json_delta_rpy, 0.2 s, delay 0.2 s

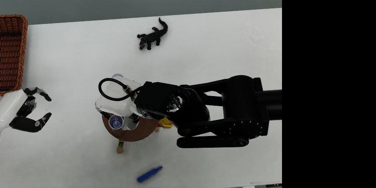R 318 49 237, -44 31 -84, 61 80 -2, 31, tips -66 115 169, -74 170 184, -68 118 134, -87 121 123, -107 124 112. L 387 216 181, 10 -88 -45, 97 -1 24, 28, tips 29 115 189, 31 179 200, 38 127 148, 59 132 142, 80 136 135. Camera 102 10 931, 37 -3 -93, -9 -100 0

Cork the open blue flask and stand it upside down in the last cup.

{"right": {"position": {"x": -0.4, "y": -0.7, "z": -0.3}, "rotation": {"roll": 0.1, "pitch": -0.5, "yaw": 0.1}, "grip": 0.45, "index": {"index_x": 0.1, "index_y": 2.3, "index_z": -0.1}}, "left": {"grip": 0.37}}
